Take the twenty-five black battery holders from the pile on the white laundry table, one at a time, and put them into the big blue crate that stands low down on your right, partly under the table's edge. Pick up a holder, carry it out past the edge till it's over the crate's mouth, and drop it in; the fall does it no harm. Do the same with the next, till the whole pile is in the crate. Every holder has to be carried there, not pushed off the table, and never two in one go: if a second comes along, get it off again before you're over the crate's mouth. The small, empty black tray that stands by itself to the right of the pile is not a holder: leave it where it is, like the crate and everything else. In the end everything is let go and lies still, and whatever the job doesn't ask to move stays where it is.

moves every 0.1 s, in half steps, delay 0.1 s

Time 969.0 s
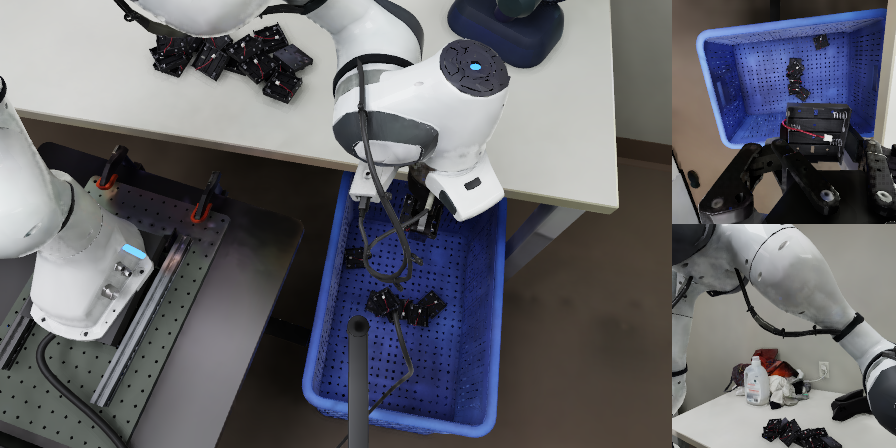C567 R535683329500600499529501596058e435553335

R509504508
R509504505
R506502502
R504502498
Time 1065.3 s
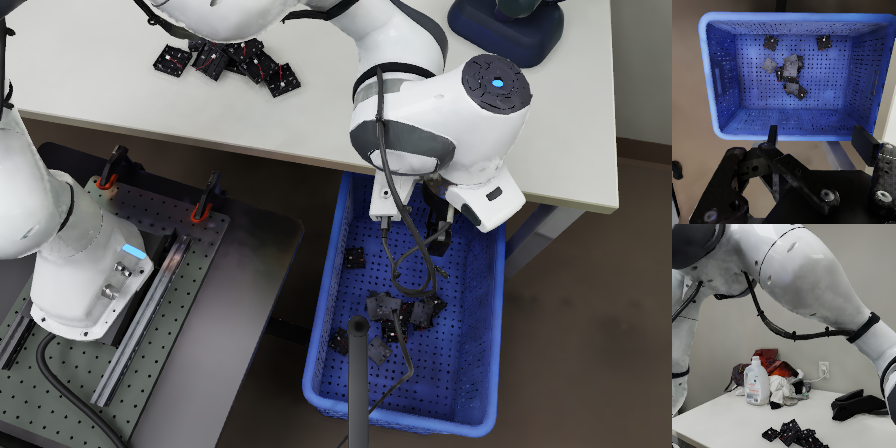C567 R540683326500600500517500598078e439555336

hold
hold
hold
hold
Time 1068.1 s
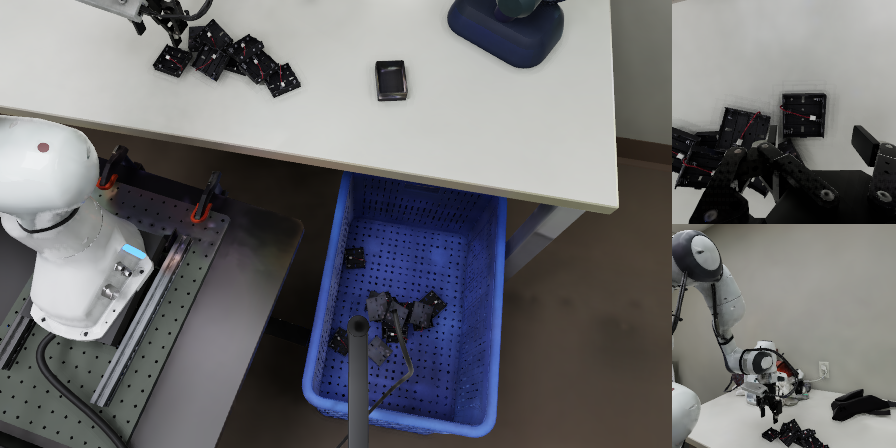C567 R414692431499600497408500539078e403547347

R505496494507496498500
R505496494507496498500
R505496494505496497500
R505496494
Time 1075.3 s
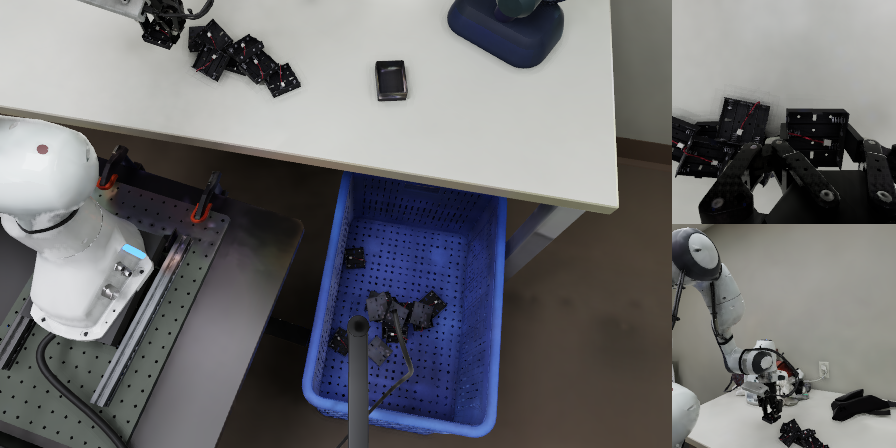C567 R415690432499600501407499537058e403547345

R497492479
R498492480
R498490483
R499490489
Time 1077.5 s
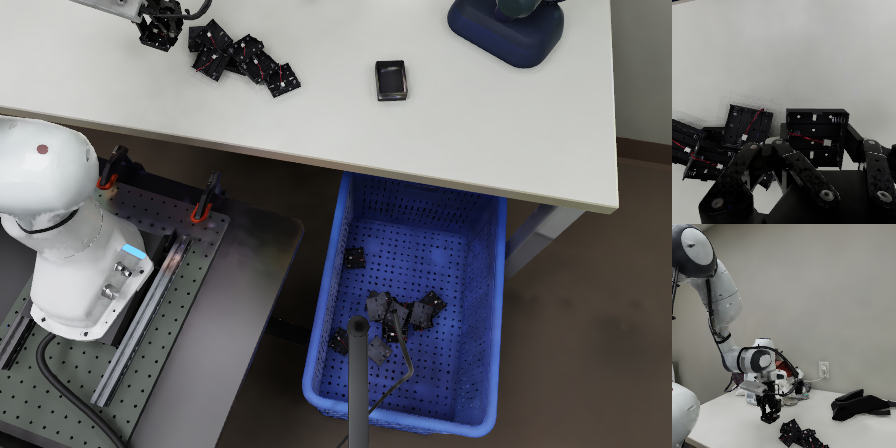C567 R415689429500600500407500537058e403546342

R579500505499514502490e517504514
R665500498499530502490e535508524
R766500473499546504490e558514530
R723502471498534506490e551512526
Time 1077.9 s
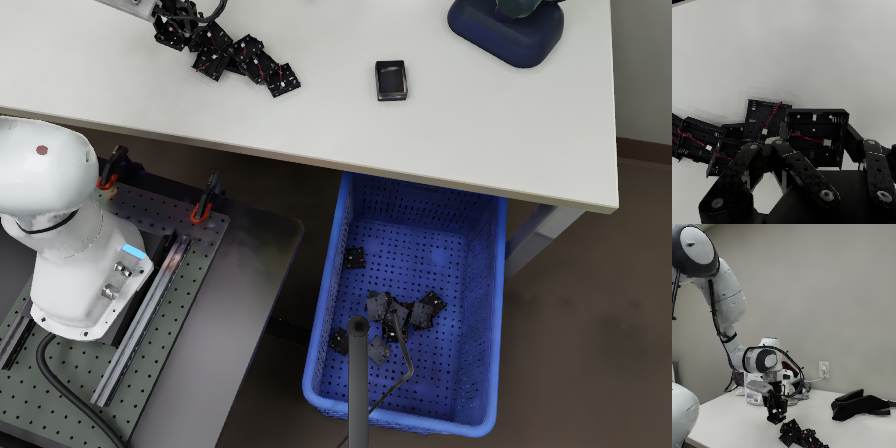C567 R427688429500600501411500546058e405546343

R775502431499542507490e566516526
R813502374499552507490e582522520
R743502394499540507490e567518516
R784500325501548506490e582524508
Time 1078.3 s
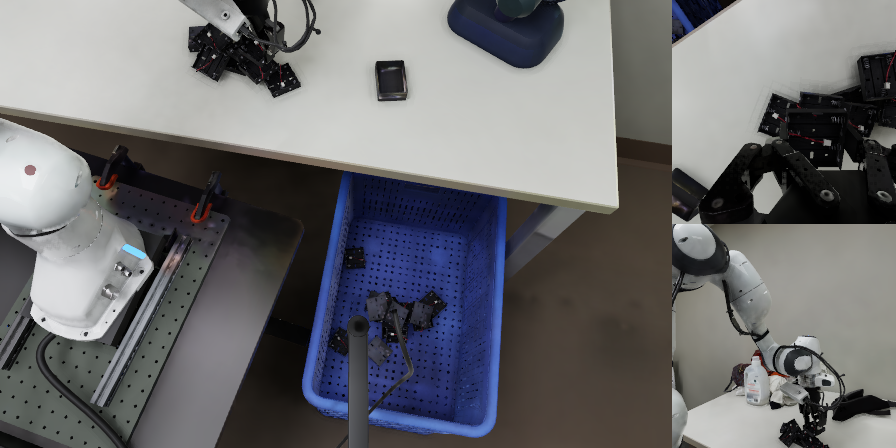C567 R471688417499600500426499568058e414548345

R682502380502530507490e558518509
R718498307503540505490e573522496
R648498361502526504490e554518498
R683494278503538503490e571522483
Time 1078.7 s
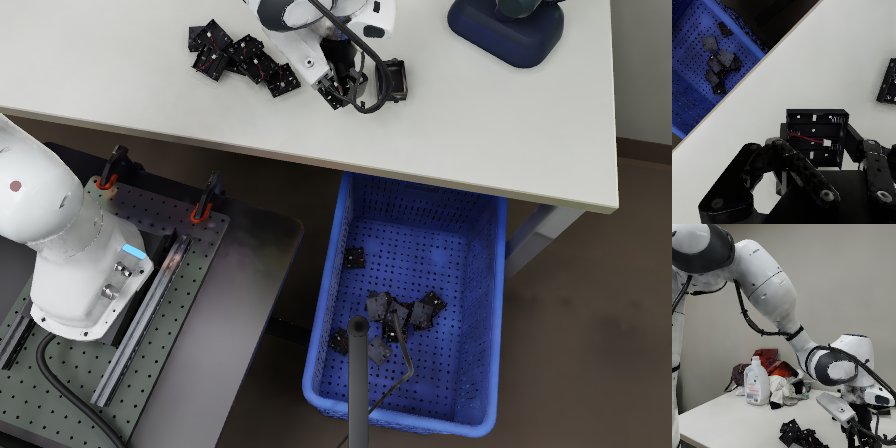C567 R505687390499600500444499583058e424550344

R624496340503526503490e551518488
R640492273502532501490e562522476
R628488237503534500490e565524468
R593492299503524500490e552520475
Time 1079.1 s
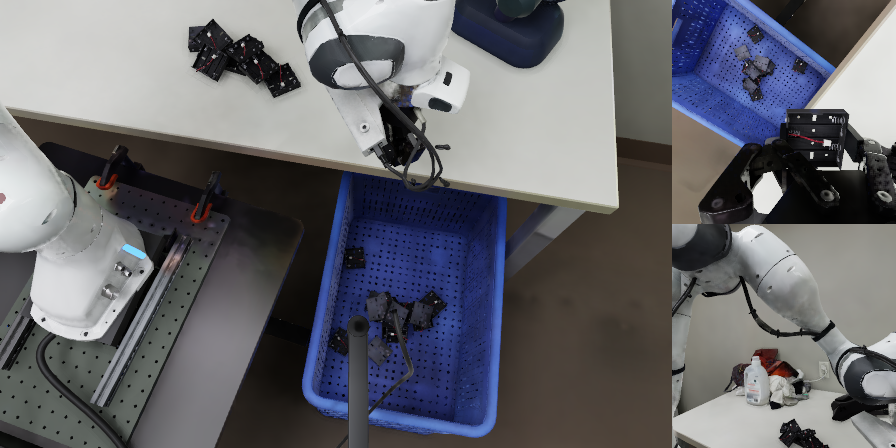C567 R528685358500600499461501592058e431553340

R574490307503522500490e547520474
R546494372503514500490e535516482
R529500433504506501490e526512493
R518504476
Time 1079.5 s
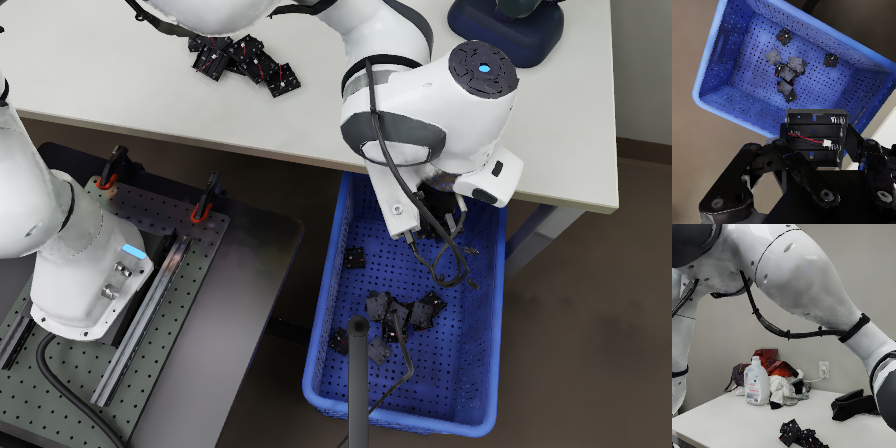C567 R538683327501600498474502597058e437554336

R510506503504496501490
R507506511504496501490
R504506511504496501490
R504504511506496502490
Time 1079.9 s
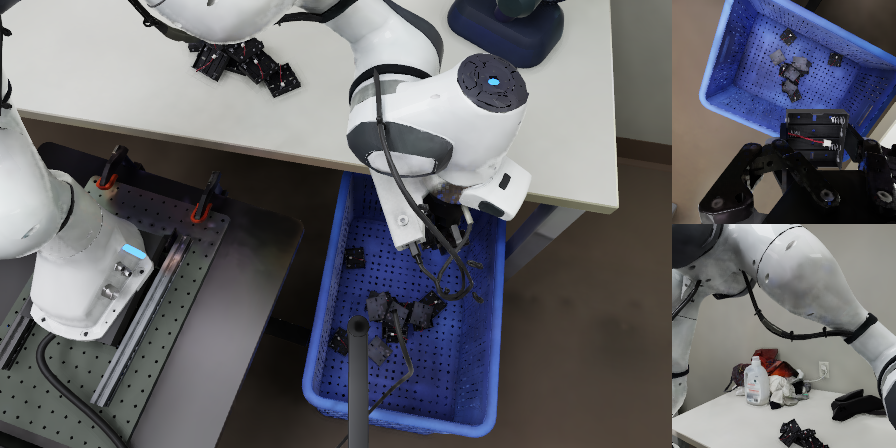C567 R540683324501600498475502597058e438555336

R504502508504496501490
R503502503
hold
hold
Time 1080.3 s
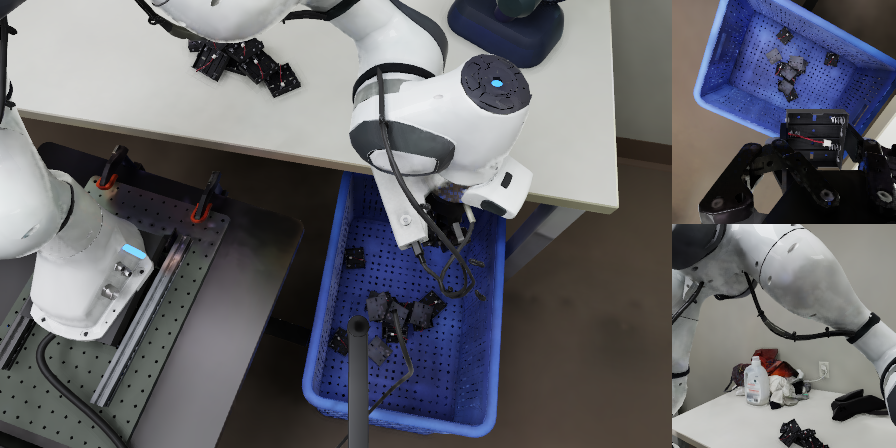C567 R540683326500600500474500596058e439556336

hold
hold
hold
hold
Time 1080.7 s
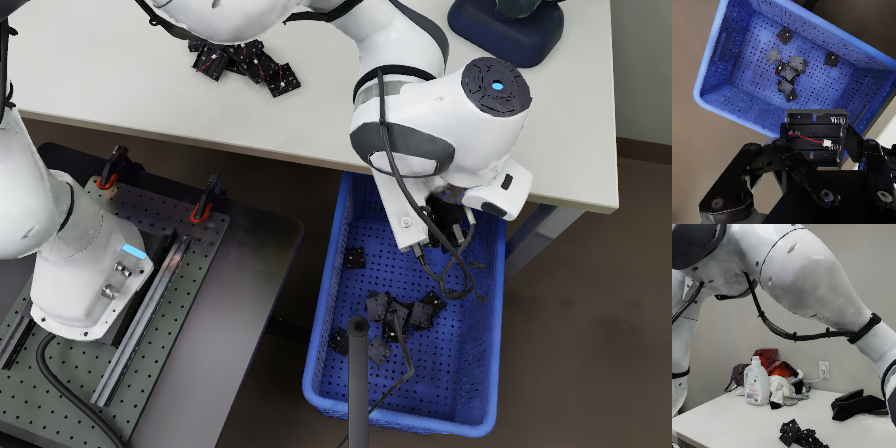C567 R540684325500600500474500596058e439556336

R499496502500500500520
R499494502500500500520
R499494502500500500520
R499496502500500500512
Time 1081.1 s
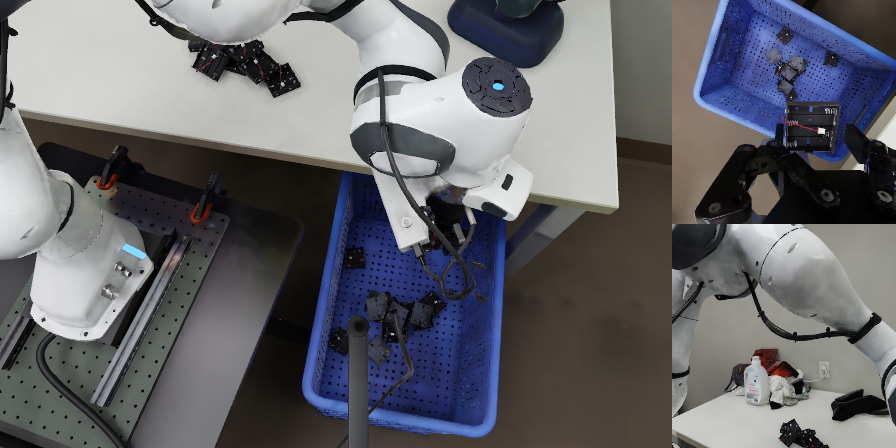C567 R540683325500600500474500596071e439556336

R497496500
R497498500
R497498500
R497498500
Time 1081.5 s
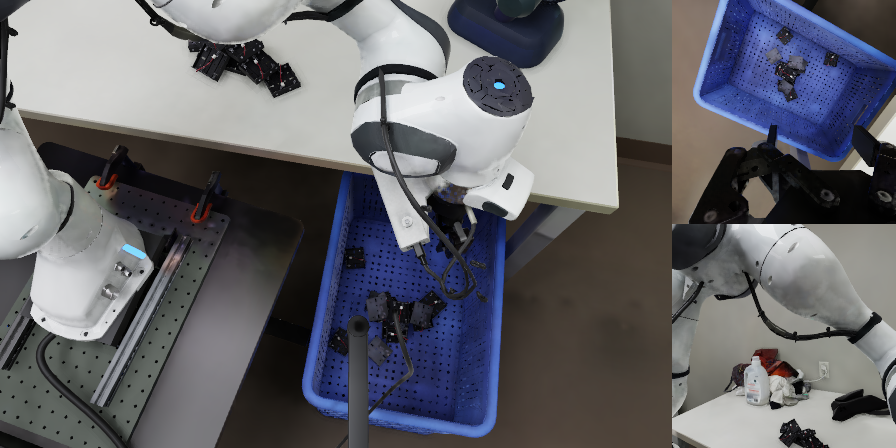C567 R540683325500600500474500596079e439556336

R497498500
R497498500
hold
hold
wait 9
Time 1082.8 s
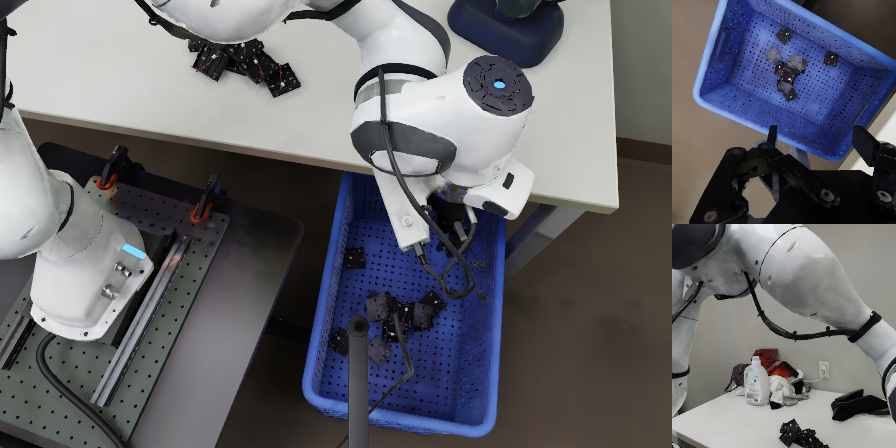C567 R540683326500600500474500596079e439555336

R488504537502496501500e493496505
R458512636503484503500e476490519
R400520770503468505500e450482536
R407518742502474504500e454482534
R339518815502462501500e430476541
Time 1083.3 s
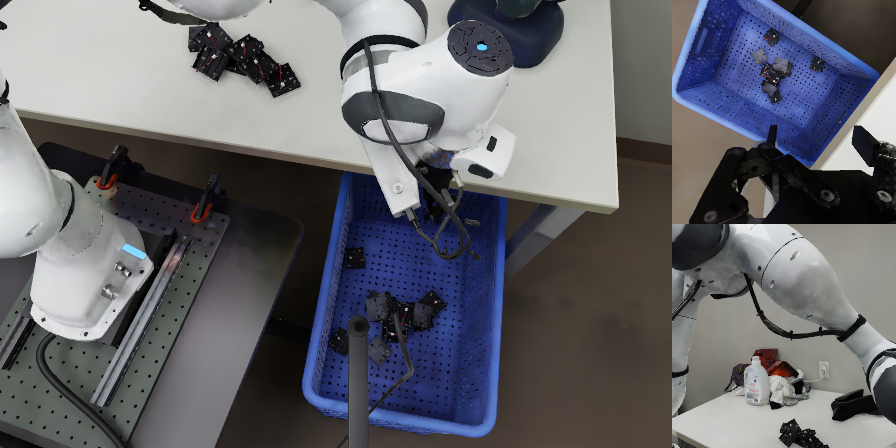C567 R533685346497600501464498593079e436554338

R379512706501474498500e448482522
R294512760503460497500e424474520
R345506673501472496500e442480507
R250506716502458494500e418474505
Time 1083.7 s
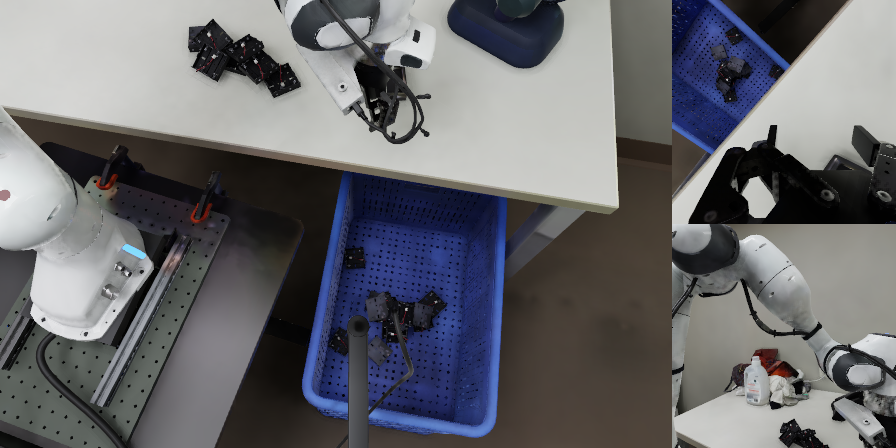C567 R509687387494600501446496584079e427552344

R315504643502472494500e439480499
R234504659504460493500e421478492
R313502598502472494500e445484488
R261500596504464493500e436482481
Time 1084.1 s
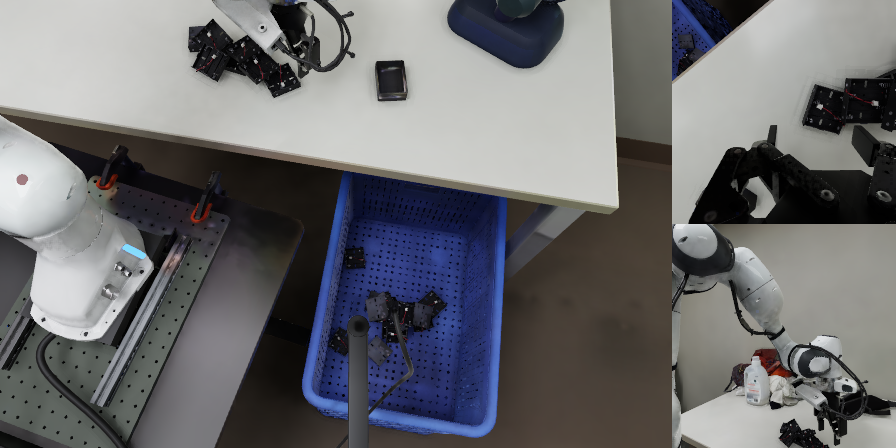C567 R474688414495600499429498571079e416549346

R257500572505464491500e439484473
R292500549505470491500e448486472
R365500526505482494500e467490478
R447498505505494497500
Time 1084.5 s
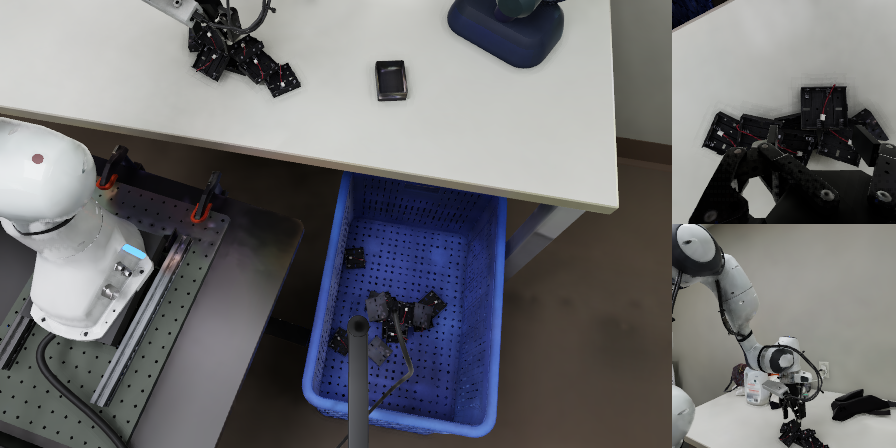C567 R439688426499600498417500555079e408547344

hold
R517500501504504498500
R515502504504504498500
R512502505
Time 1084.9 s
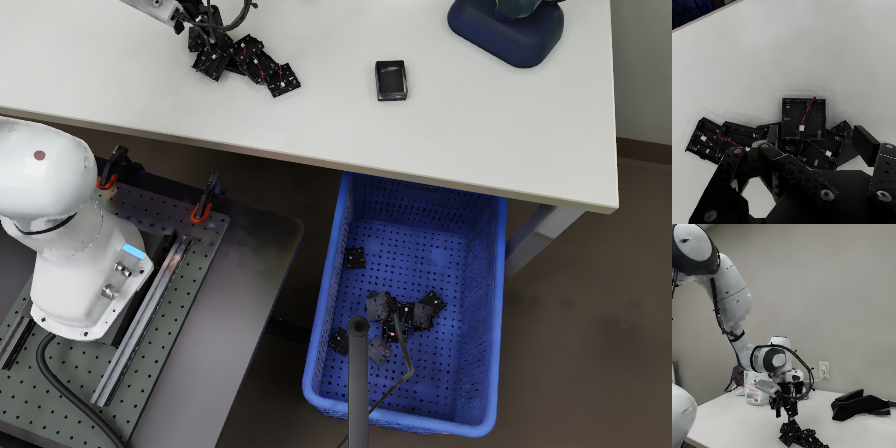C567 R434688426500600498415501553079e406546342

R507504504
R506504502
hold
hold
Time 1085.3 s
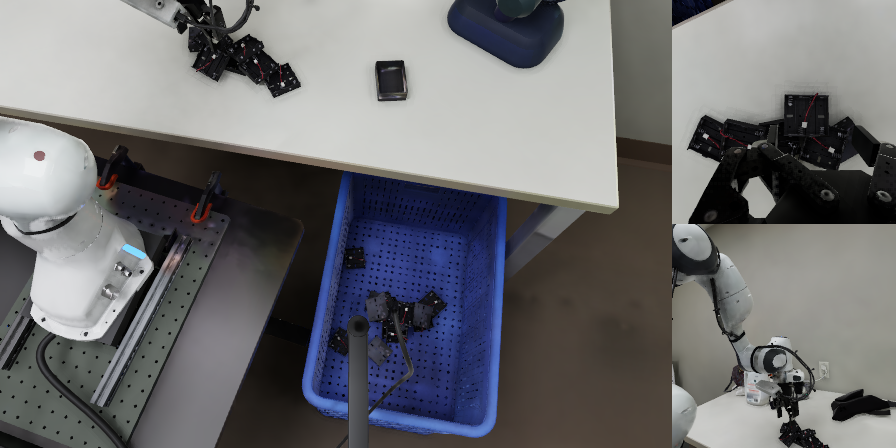C567 R436688426500600500416500554079e406546342

hold
hold
R499530502
R499552502
R499562502
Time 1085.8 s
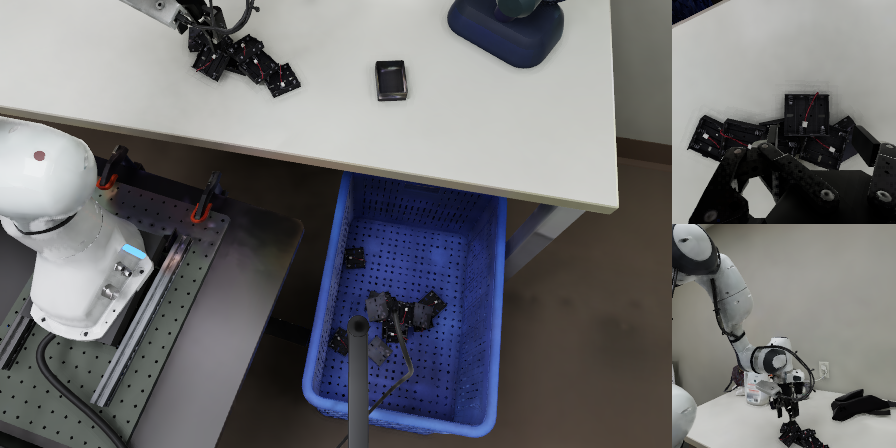C567 R436689426500600501416500554079e406546342

R499566502
R499560504
R498552506
R496544507
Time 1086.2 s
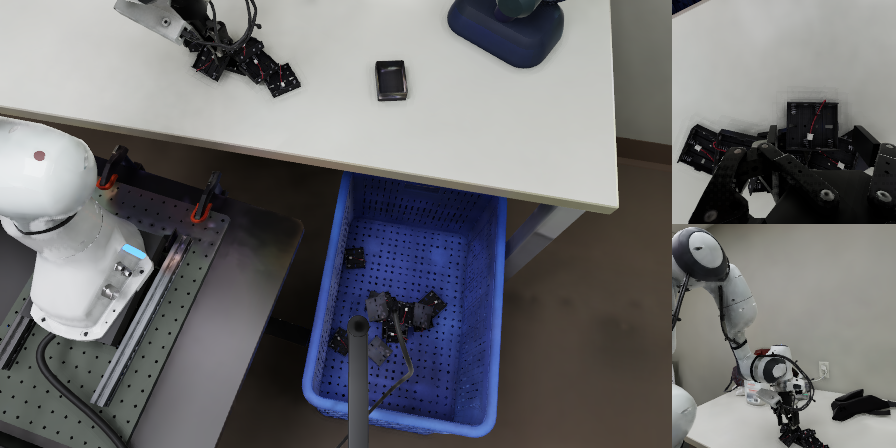C567 R436697425501600500416501554079e408548349

R496536507
R495530509
R495526509
R495524512
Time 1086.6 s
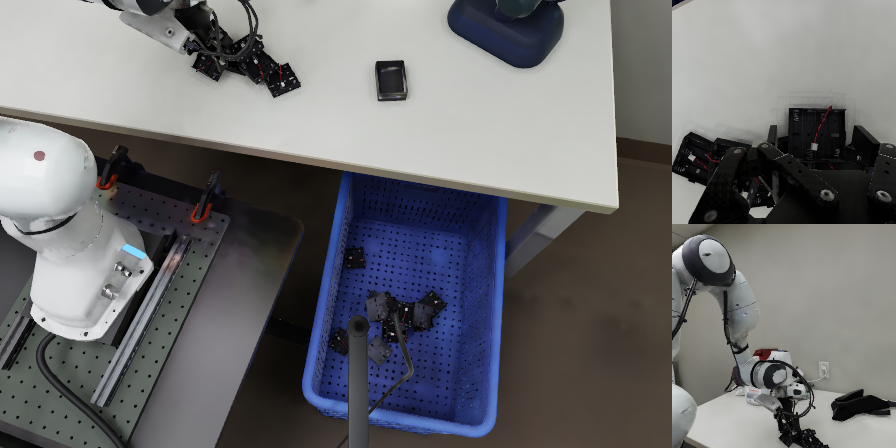C567 R436702425502600500416501555079e409550353

R495524512
R495524512
R495518512
R495514512
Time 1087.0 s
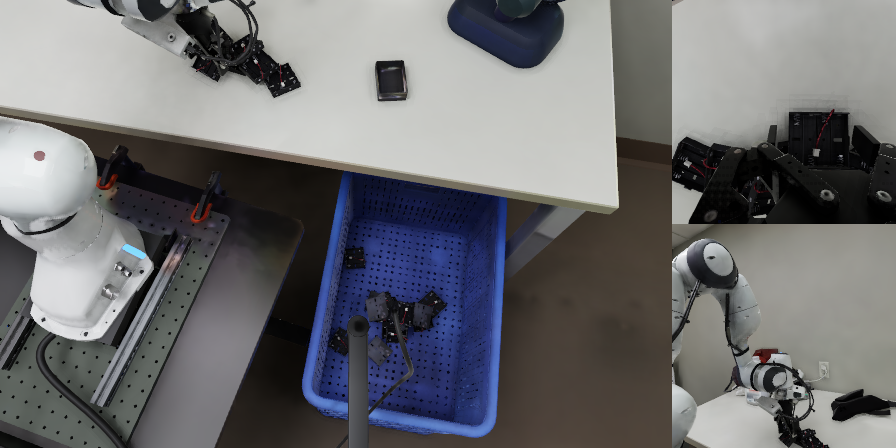C567 R436704425502600500417501555079e409551355

R495508512
R497506513
R497506513
R497506513
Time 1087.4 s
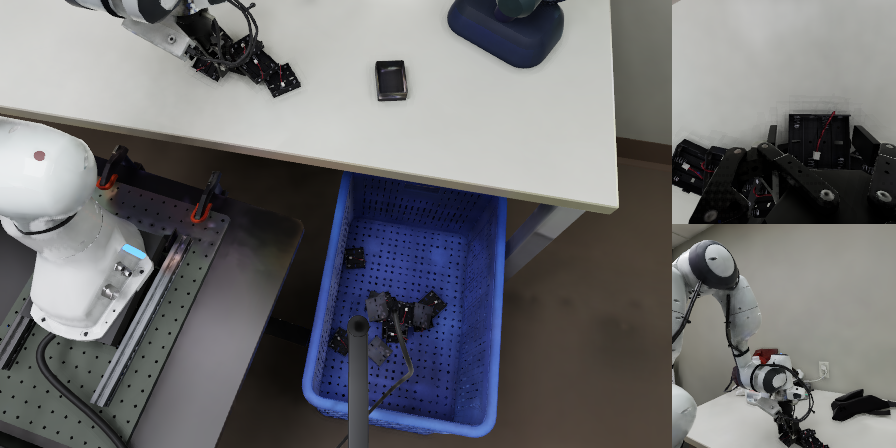C567 R436705425502600500417501555079e409551356

R498506512
R501504506
R502504501
hold
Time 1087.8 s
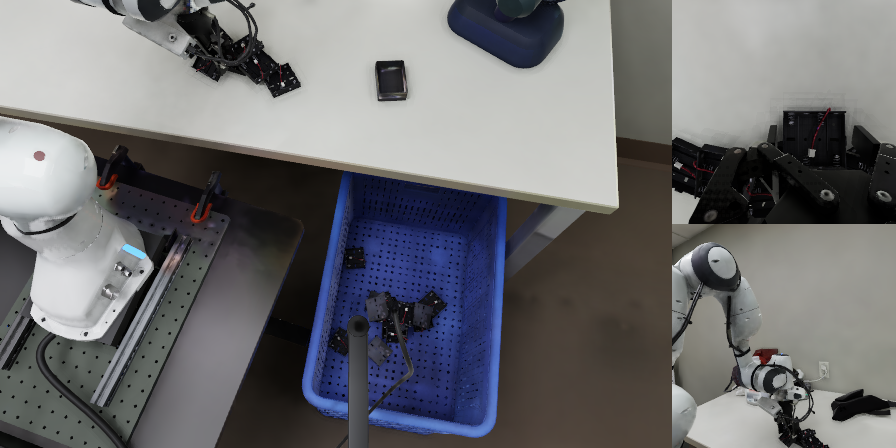C567 R435705427501600500416500555079e409552357

hold
hold
hold
hold
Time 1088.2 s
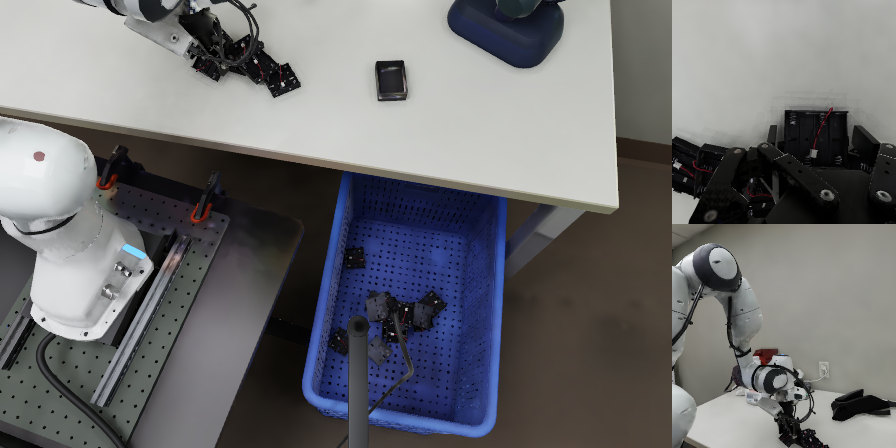C567 R436706427500600500416500554079e410552358

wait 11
R500496500500502500460
R500496500500502500460
R500496500500502500460
R500498500500502500460
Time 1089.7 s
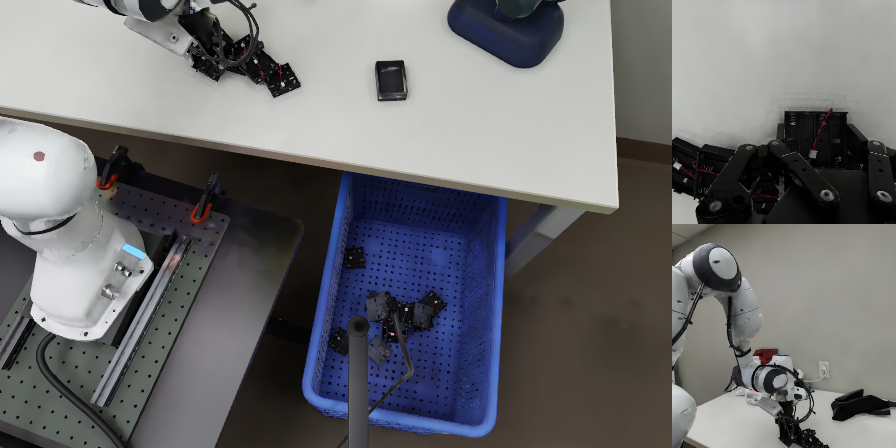C567 R436706426500600500416500554063e410552358

R500498500500502500460
R500500500500502500460
R500500500500502500460
hold
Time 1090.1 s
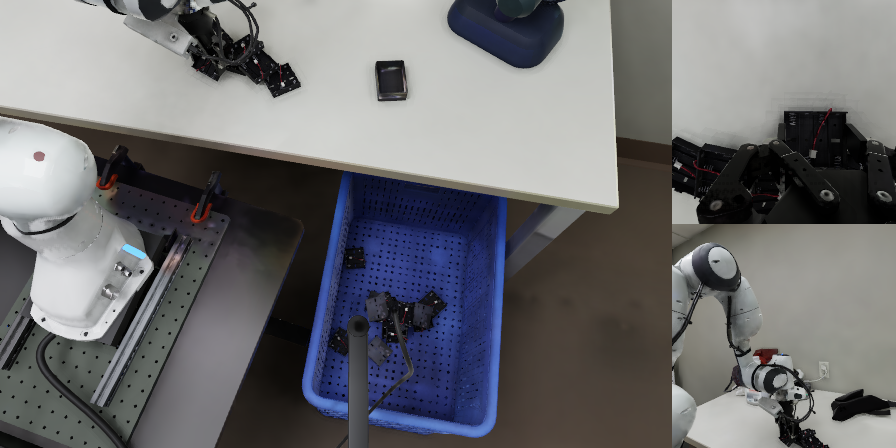C567 R436705426500600500416500555063e409552357

hold
hold
hold
hold
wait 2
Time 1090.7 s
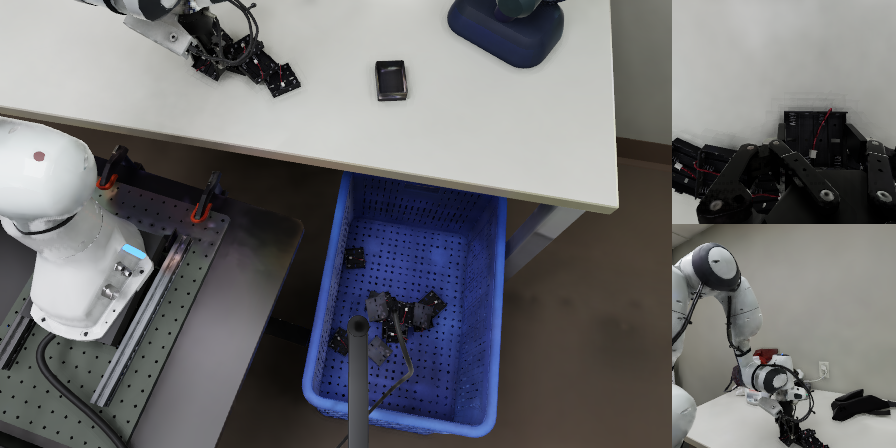C567 R436705426500600500417500555063e409552357

hold
R500474500
R500448500
R500424500
R502408501
R503410500
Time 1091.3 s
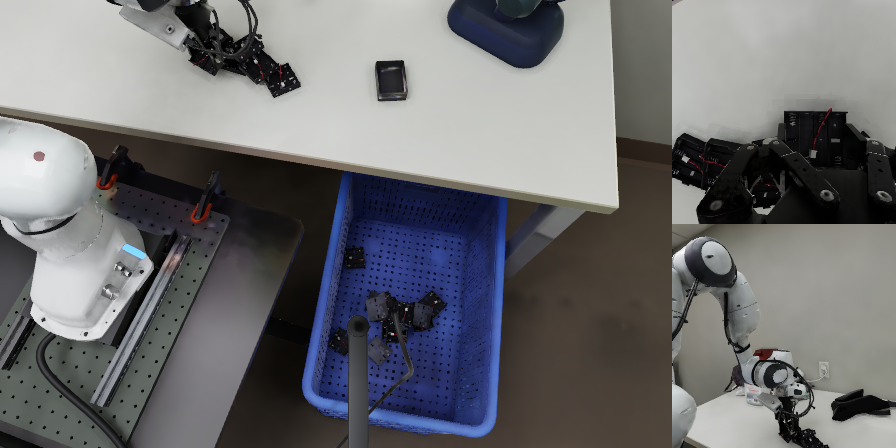C567 R435700427499600500417500556063e408550352

R503418497
R503446497
R503472497
R503492497
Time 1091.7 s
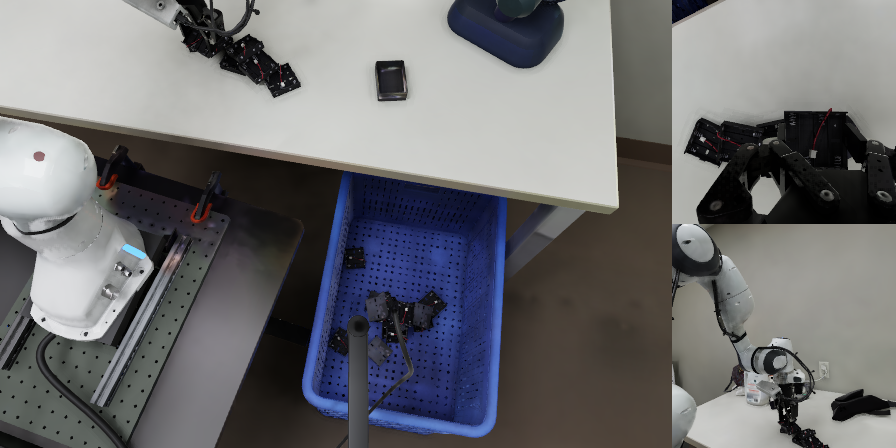C567 R435687427499600501417499556063e406546343

R503502497
R503506497
R501506498
R500504500
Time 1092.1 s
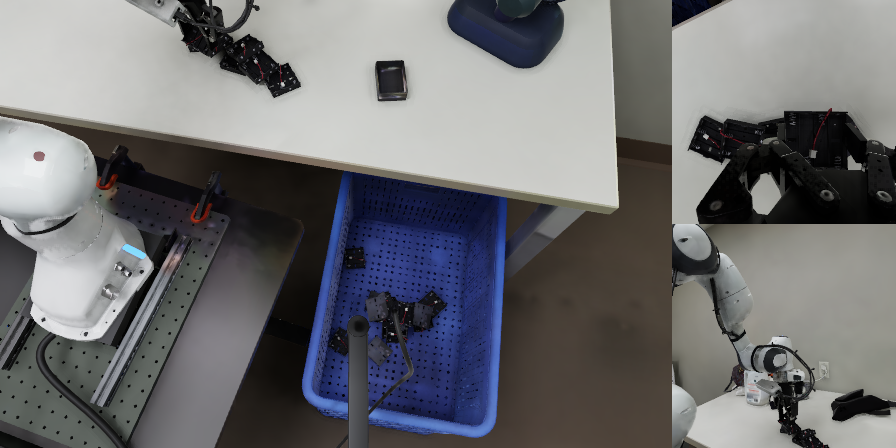C567 R436687426500600500417500555063e406546341

R500504500
hold
hold
hold
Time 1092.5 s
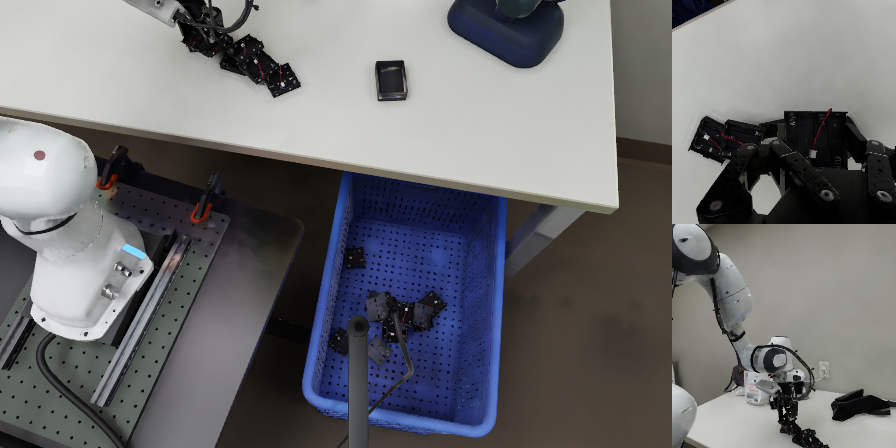C567 R436688426500600500417500555063e406546341

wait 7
R502500504
R502500504
hold
hold
hold
hold
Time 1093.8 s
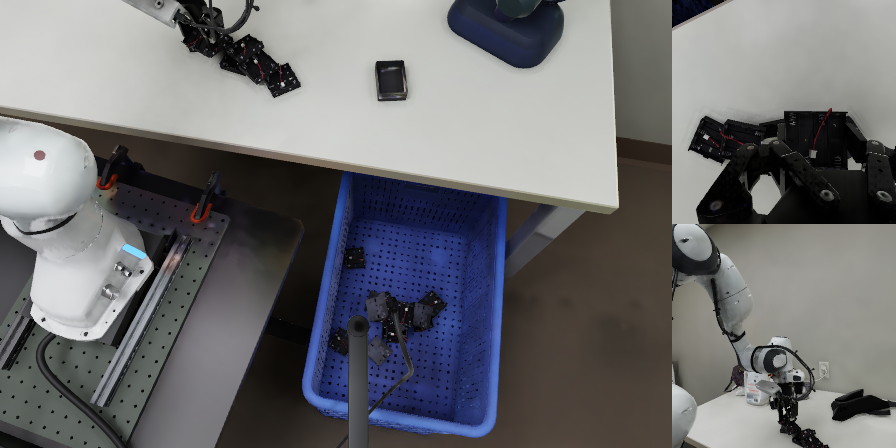C567 R436688426500600500417500555062e407546342

R513498500e502500501
R552498494500506503490e511502506
R612498481500512503490e524506512
R681498457499518504490e540510517
R743498425499524507490e557514521
R786500383499528507490e570518522
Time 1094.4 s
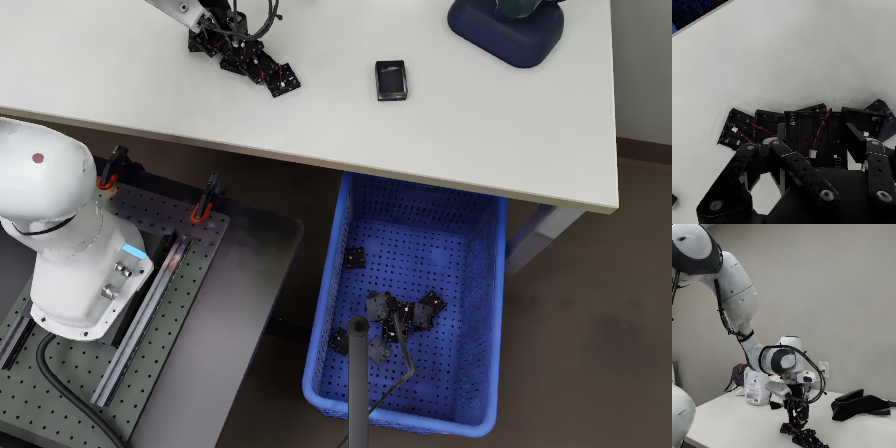C567 R452687423501600501421500562062e410547342

R708500404498520509490e556516517
R712500371498520509490e564518514
R717498334499522507490e570522506
R663498368499516507490e556518505
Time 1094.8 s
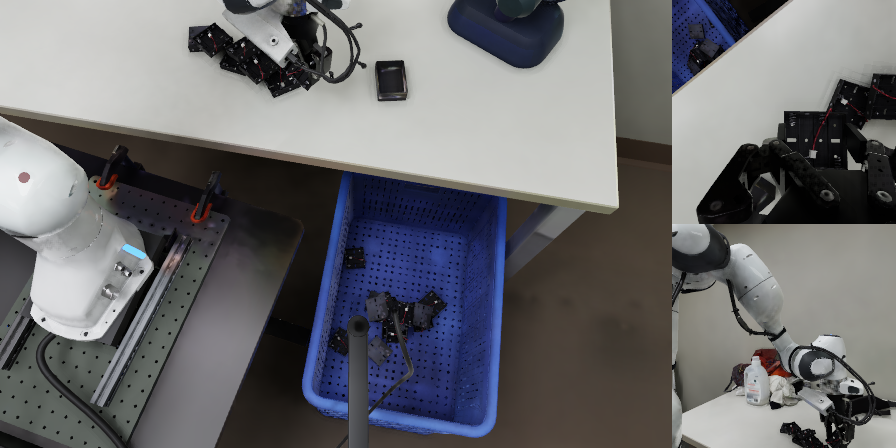C567 R490687404500600501432500573062e419549343

R684494314501520506490e566522495
R680492278501522506490e571524486
R631494328502516507490e556520489
R629490293501516506490e561522483
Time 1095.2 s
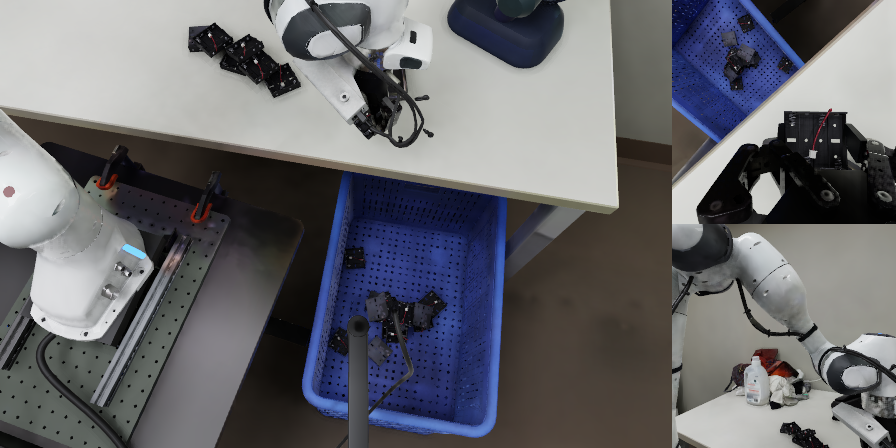C567 R522686369501600500444501583062e428552341

R611490283502514504490e560522477
R600488271503514503490e558524473
R579488288503512503490e553522471
R549490349502508504490e541518479
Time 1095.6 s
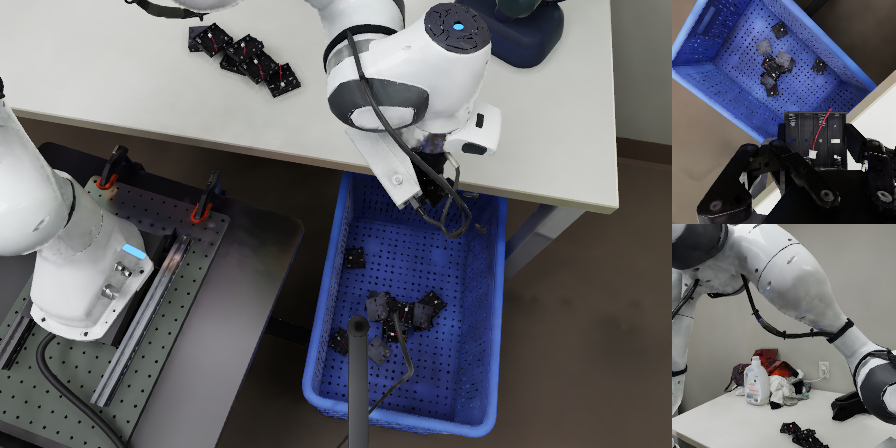C567 R537684334502600498452502588062e435554338

R526496428503502505490e526512490
R510500488506496505490
R504502517506494505490
R500502518506494505490
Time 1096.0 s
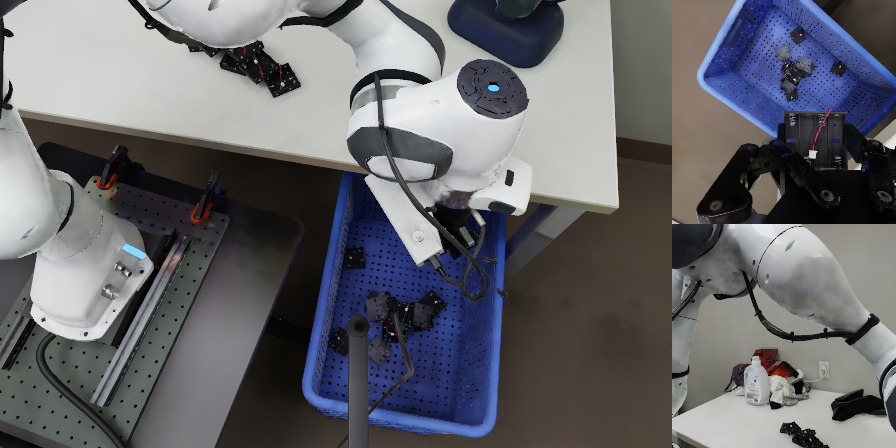C567 R541683323502600497455503589062e439555335

R497500516506496505490
R497500513506496505490
R498498509506496502490
R499500504
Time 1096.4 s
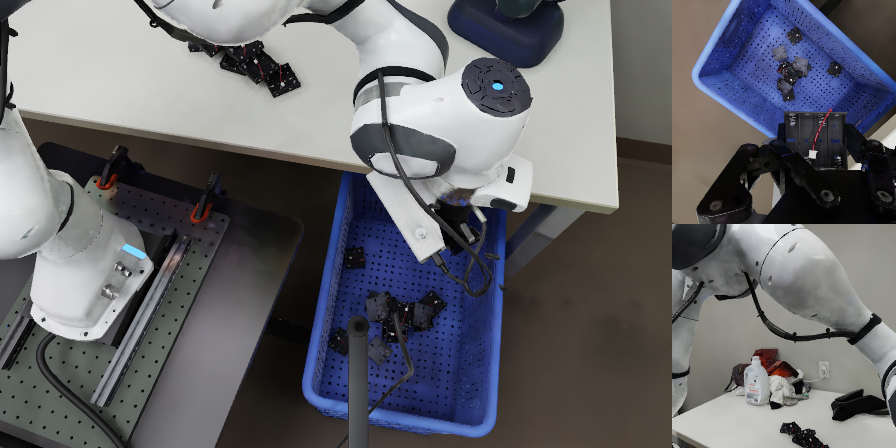C567 R540683325500600499454501589062e439556336

hold
hold
hold
hold
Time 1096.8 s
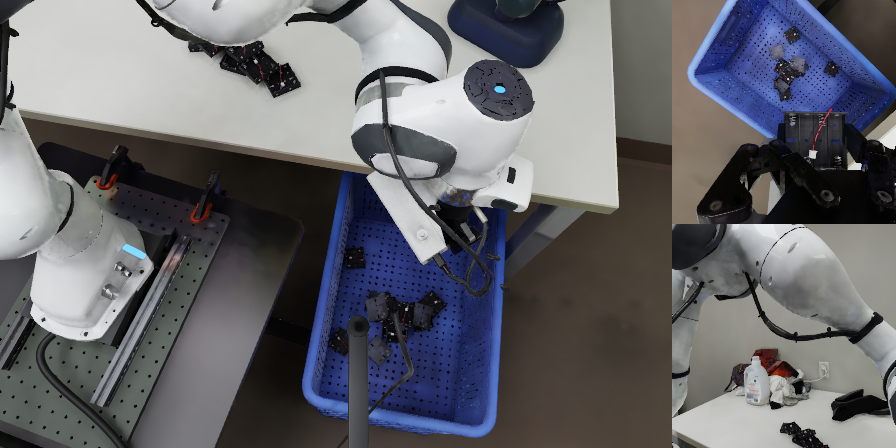C567 R540684325500600500453500588062e439556336

hold
hold
hold
R500496500500500500516
R500494500500500500516
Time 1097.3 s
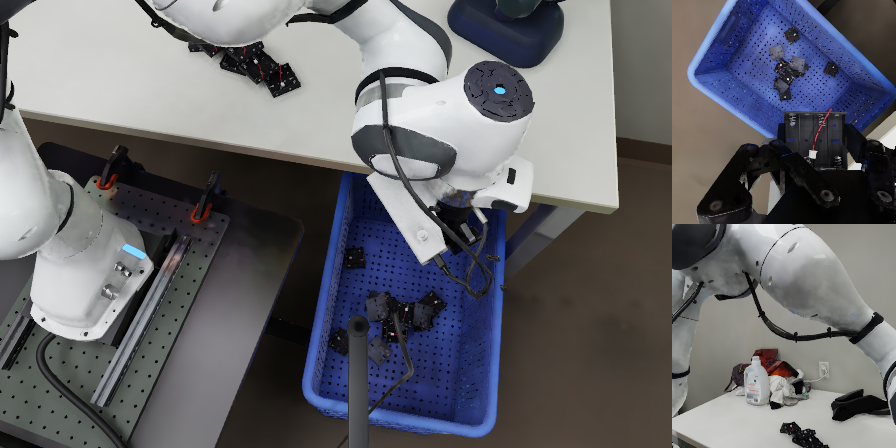C567 R540684325500600500453500588062e439556336

R500494500500500500516
R500496500500500500509
R497496500
hold
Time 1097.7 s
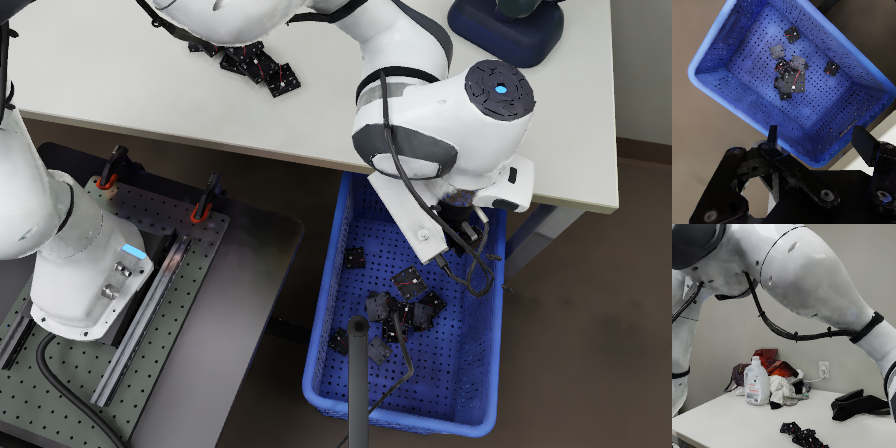C567 R541683325500600500453500588078e439556336

hold
hold
hold
hold
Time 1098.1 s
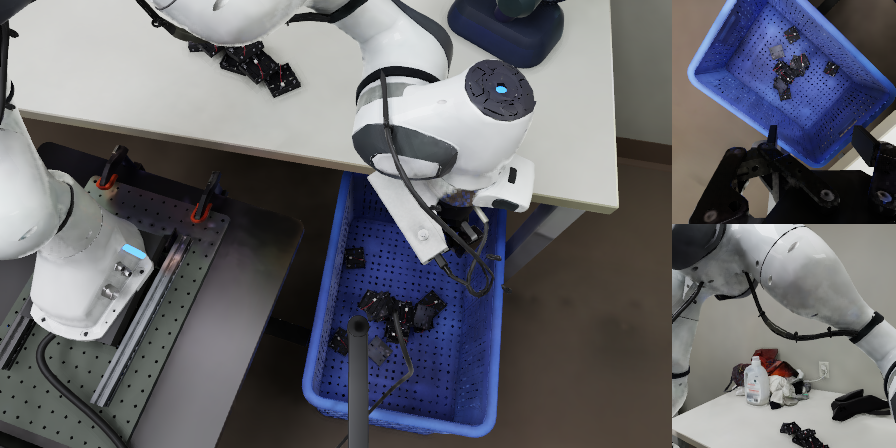C567 R541683325500600500453500588078e439556336

hold
hold
hold
hold
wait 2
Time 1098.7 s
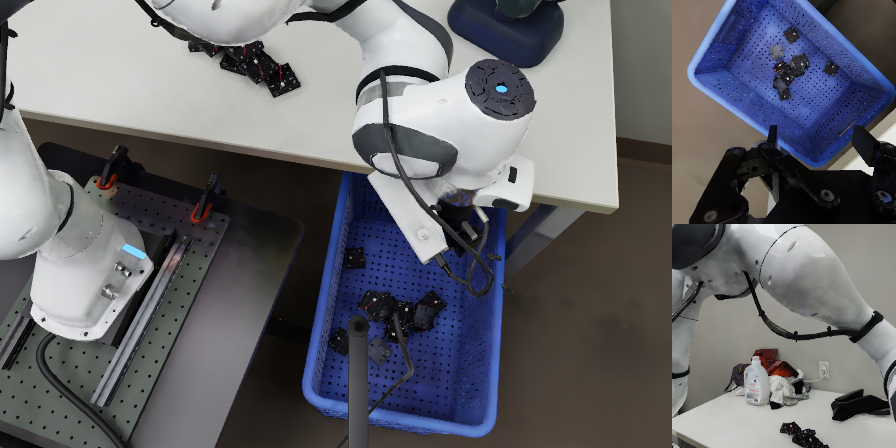C567 R541683325500600501453499588078e439556336

R494504526497492503500e499500507
R480510597494470508500e492502525
R450518700488438511500e484502551
R406524806482404516500e471502580
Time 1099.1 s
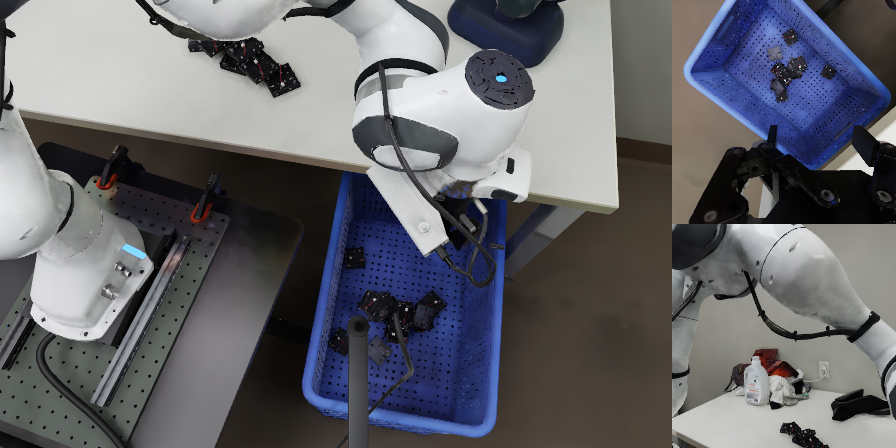C567 R539683331498600499446499584078e438556337

R418522751485422511500e474504566
R371524782480404512500e462504578
R318522788473386511500e447504580
R353518710477410509500e458504561
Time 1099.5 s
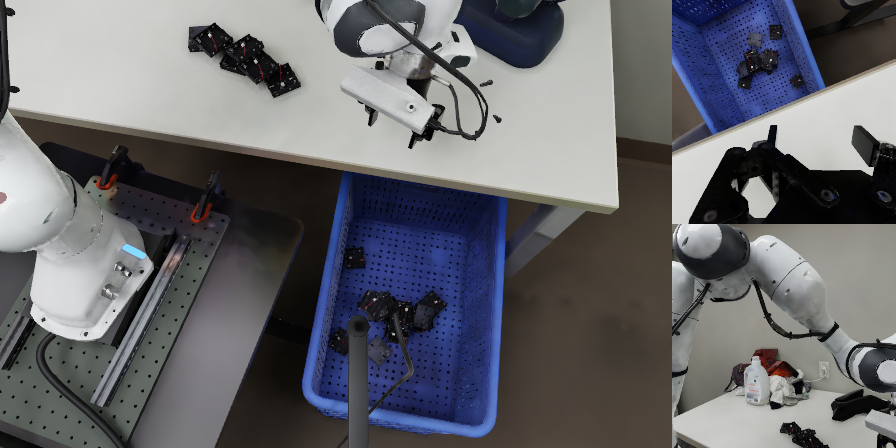C567 R523686375493599488414500550078e433556348

R301514735474392507500e440502570
R265510726470380501500e425502566
R320506662477408499500e442502548
R290502661477402497500e431502547
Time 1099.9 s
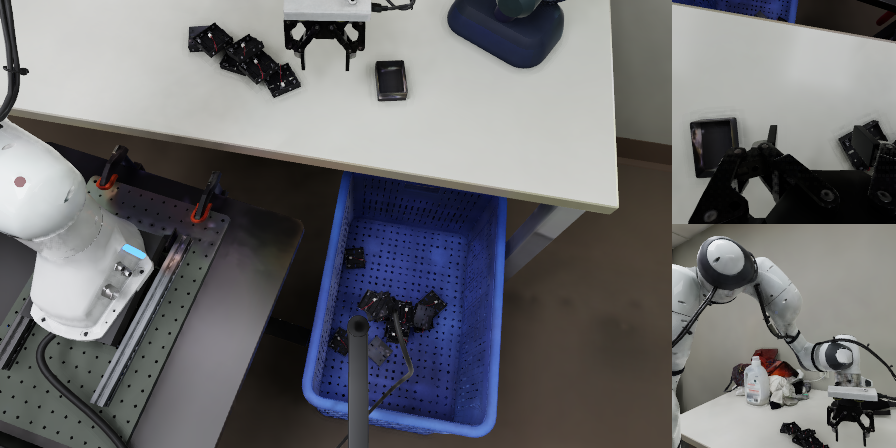C567 R492688412501596473400500495078e424556357

R294498631478404492500e430502538
R301496613479408491500e432502532
R339498582485428493500e444502524
R408500543490458497500e467502515
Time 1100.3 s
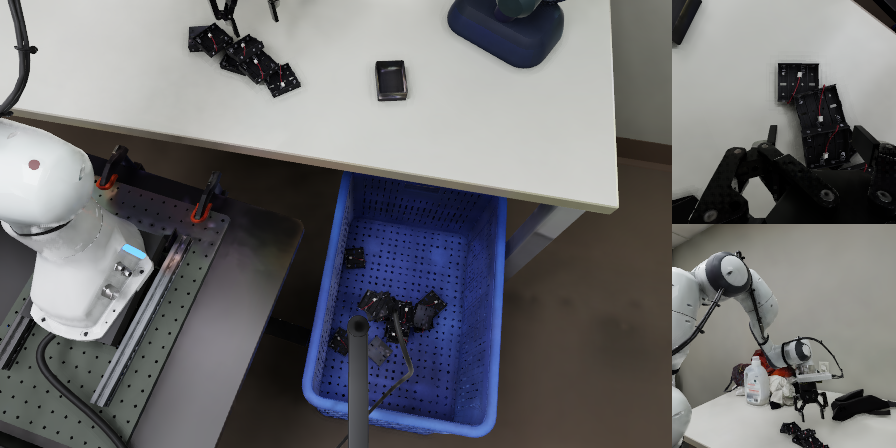C567 R459687434520592467414501449078e414556363

R471502513496480499500
R507504498497494500500
R513504497
R506504499
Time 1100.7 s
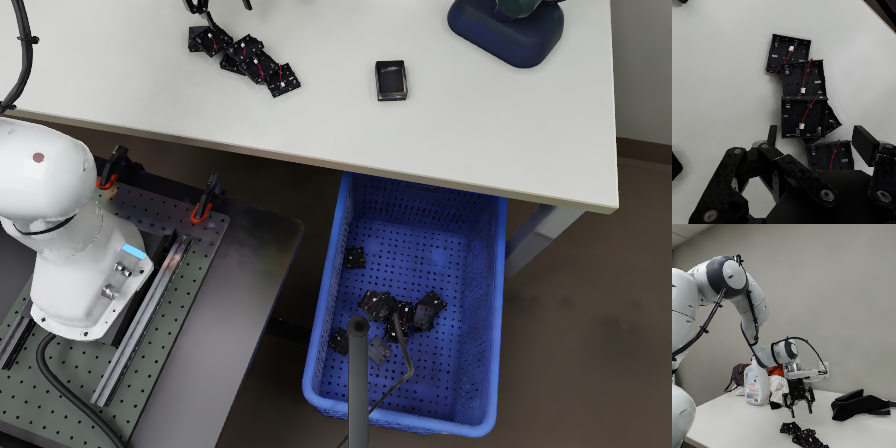C567 R451686437525591467421500439078e410556365

R502504501
R497504503
R497504503
R497504503
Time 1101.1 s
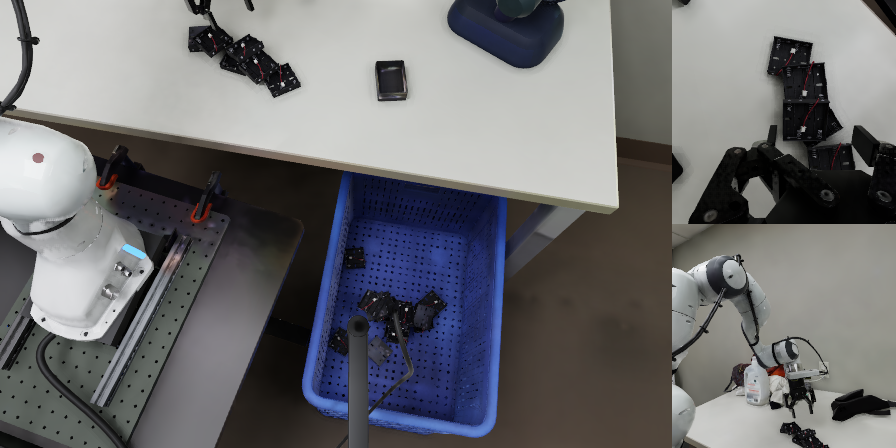C567 R452686437525591467421500439078e410556365

R497504503
R497504503
R497504503
R497504503
R497504503
R497504503
R497504503
R500504503
R500502503
hold
